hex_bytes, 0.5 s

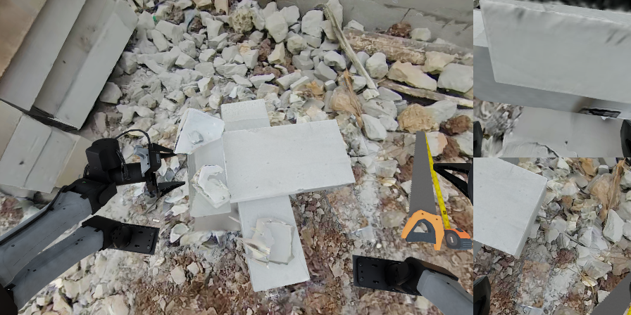R 386 404 135, -32 76 56, 86 -1 50, 98. L -217 604 184, 89 39 23, 28 -6 -96, 97. Camera 822, -7 94 33, 100 7 0

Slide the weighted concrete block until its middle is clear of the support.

8008008008008008000006FE89F99E7A58CE883000
